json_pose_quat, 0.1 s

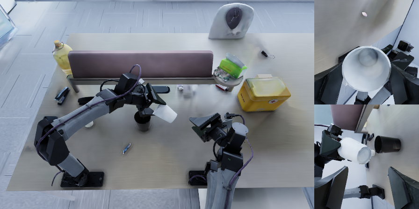R 187 -219 239, 83 51 -23, -9 -29 -95, 70. L 264 -61 251, 23 -79 -56, 18 -53 83, 76. Camera -177 -48 954, 55 -1 -84, -1 -100 0
{"right": {"position": [0.187, -0.219, 0.239], "rotation": [0.507, -0.720, 0.313, -0.357], "gripper": 0.070}, "left": {"position": [0.264, -0.061, 0.251], "rotation": [0.463, 0.874, 0.134, 0.063], "gripper": 0.076}}

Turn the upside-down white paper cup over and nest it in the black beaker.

{"right": {"position": [0.191, -0.243, 0.207], "rotation": [0.377, -0.809, 0.240, -0.383], "gripper": 0.057}, "left": {"position": [0.264, -0.039, 0.226], "rotation": [0.333, 0.927, 0.082, 0.149], "gripper": 0.035}}
